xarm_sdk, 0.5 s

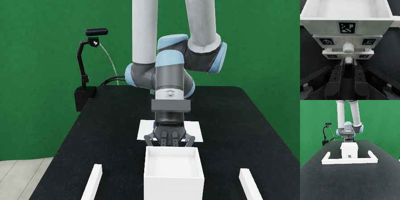R 497 -27 32, 62 -1 -79, -1 -100 0, 18. Camera 988 -61 444, -91 -2 -42, -3 100 0
arm.set_servo_cartesian([497.1, -27.4, 31.6, -179.9, -38.0, -0.7])
arm.set_gripper_position(177)

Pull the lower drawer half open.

arm.set_servo_cartesian([469.9, -26.7, 32.5, -180.0, -38.2, -0.6])
arm.set_gripper_position(0)
